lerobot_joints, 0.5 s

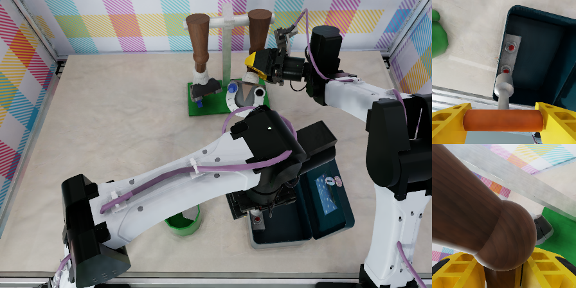R joints 9 128 91 19 -62 47, 531 -79 175, 31 94 -14, 40 -26 -88, 29. L joints -65 122 123 -89 0 -82, 172 -73 159, 2 -3 -100, 29 -96 4, 64. Camera 1 -3 701, 49 2 -87, 0 -100 -2
{"right_j1.pos": 9.4, "right_j2.pos": 128.2, "right_j3.pos": 91.3, "right_j4.pos": 19.4, "right_j5.pos": -62.2, "right_j6.pos": 47.1, "right_grip.pos": 31, "left_j1.pos": -65.1, "left_j2.pos": 122.4, "left_j3.pos": 123.3, "left_j4.pos": -88.6, "left_j5.pos": -0.3, "left_j6.pos": -82.5, "left_grip.pos": 67}

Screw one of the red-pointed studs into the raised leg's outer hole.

{"right_j1.pos": 9.4, "right_j2.pos": 128.2, "right_j3.pos": 91.3, "right_j4.pos": 19.4, "right_j5.pos": -62.2, "right_j6.pos": 47.1, "right_grip.pos": 0, "left_j1.pos": -66.7, "left_j2.pos": 121.9, "left_j3.pos": 120.6, "left_j4.pos": -86.0, "left_j5.pos": -1.1, "left_j6.pos": -81.7, "left_grip.pos": 23}
